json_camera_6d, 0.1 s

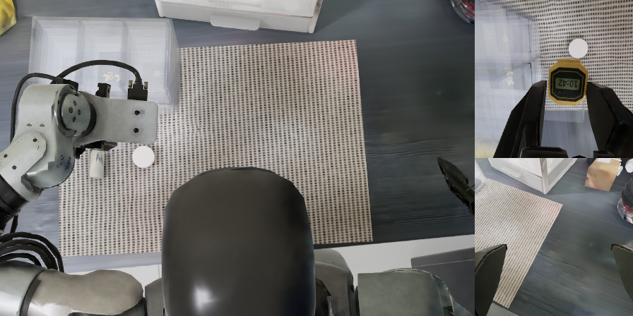R 277 -12 816, -39 -60 70, 89 -44 12, 82. L -161 -39 912, 22 7 97, -7 100 -6, 31. Camera 1043, 0 -18 -98
{"right": {"position": [0.277, -0.012, 0.816], "rotation": [-0.235, -0.667, -0.707, 0.889, -0.441, 0.121], "gripper": 0.082}, "left": {"position": [-0.161, -0.039, 0.912], "rotation": [0.973, 0.056, -0.226, -0.071, 0.996, -0.058], "gripper": 0.031}}

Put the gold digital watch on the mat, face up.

{"right": {"position": [0.277, -0.012, 0.816], "rotation": [-0.236, -0.667, -0.706, 0.890, -0.440, 0.119], "gripper": 0.082}, "left": {"position": [-0.149, -0.034, 0.909], "rotation": [0.970, 0.081, -0.229, -0.096, 0.994, -0.059], "gripper": 0.020}}
